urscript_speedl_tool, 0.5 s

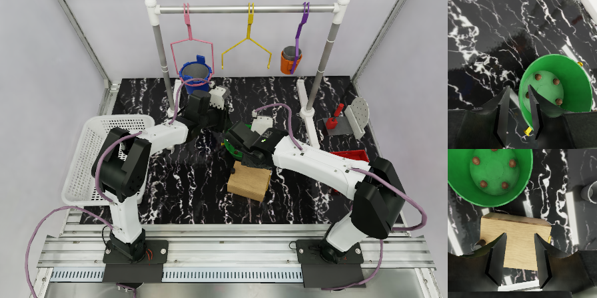R 90 724 388, 12 81 58, 99 -2 -17, 39. L 0 753 562, 64 51 57, 75 -29 -59, 24. Camera 850, -2 86 51, 100 2 0

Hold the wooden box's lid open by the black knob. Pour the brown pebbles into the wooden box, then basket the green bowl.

speedl(in_tool([-0.021, -0.075, -0.038, -0.02, 0.14, 0.10]), a=5) # right
rq_move(135) # right
speedl(in_tool([0.000, 0.000, 0.000, 0.00, 0.00, 0.00]), a=5) # left
rq_move(183) # left
